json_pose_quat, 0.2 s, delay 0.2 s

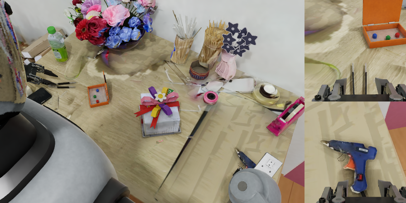R 347 -362 104, 48 -12 -87, -22 -98 1, 46. L 358 520 51, 49 -67 -56, -81 -59 0, 46. Camera -14 -225 848, 50 31 -81, 52 -85 0
{"right": {"position": [0.347, -0.362, 0.104], "rotation": [0.033, 0.960, -0.106, 0.256], "gripper": 0.046}, "left": {"position": [0.358, 0.520, 0.051], "rotation": [0.214, 0.787, -0.398, 0.419], "gripper": 0.046}}

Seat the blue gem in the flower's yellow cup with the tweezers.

{"right": {"position": [0.347, -0.362, 0.103], "gripper": 0.047}, "left": {"position": [0.360, 0.518, 0.047], "rotation": [0.215, 0.787, -0.402, 0.417]}}
